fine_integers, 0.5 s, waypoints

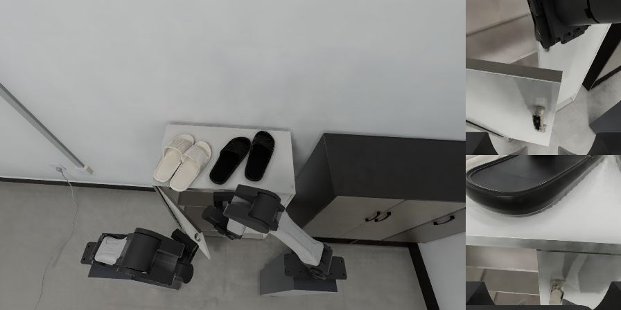R 253 -20 -100, 87 6 -48, 7 -100 -1, 42. L 65 105 -100, 70 -40 -60, -52 -85 -4, 37. Camera -112 -47 908, 52 1 -85, 5 -100 2
25345,-1974,-9980,-26684,-862,-15807,4248,6486,10461,-9967,25265,-7365,12848,3680

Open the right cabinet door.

25454,-2719,-11025,-27002,-1080,-15687,0,6358,10630,-8797,24988,-6629,13187,3782
